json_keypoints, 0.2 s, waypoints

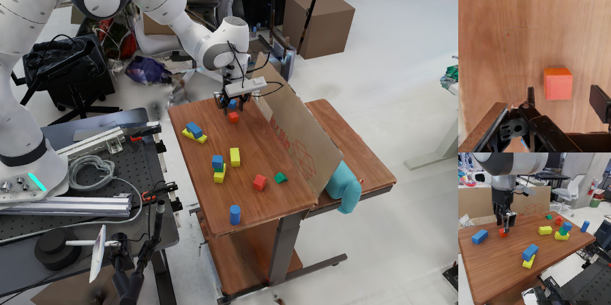R 630 162 47, -1 1 -100, -99 -11 1, 60. Camera 346 -739 837, 19 65 -73, 96 -29 -1
{"arm": {"points": [631.9, 161.1, 166.7, 670.2, 166.9, 46.2, 590.4, 157.9, 47.2]}}

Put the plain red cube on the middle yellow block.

{"arm": {"points": [632.3, 164.5, 165.2, 672.0, 168.5, 45.1, 591.9, 160.8, 45.3]}}
